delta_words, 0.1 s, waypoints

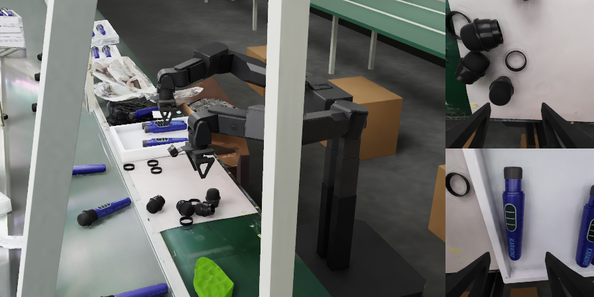R -224 860 2175, -3 100 -1, -23 0 97, 63. L -76 873 1742, 0 100 0, -39 0 92, 60. Base. Camera 995, 0 41 91, 100 0 0

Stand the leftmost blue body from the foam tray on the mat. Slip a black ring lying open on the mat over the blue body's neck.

R away 1 tipaway 0 open 1 L up 1 tipaway 0 open 1 B505502500
